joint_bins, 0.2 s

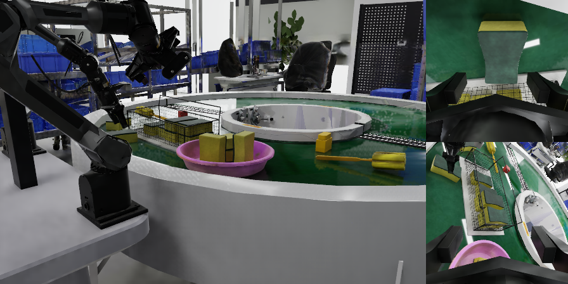R joints -5 48 -40 59 54 60, 218 -160 279, 61 66 -44, 71 -21 67, 85. L joints -26 86 -42 7 31 -21, 283 181 73, 37 -9 -93, 19 98 -2, 84. Camera -315 -960 327, 65 72 -25, 74 -67 0

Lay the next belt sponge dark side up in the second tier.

128 128 128 128 128 128 253 128 127 129 129 127 127 252
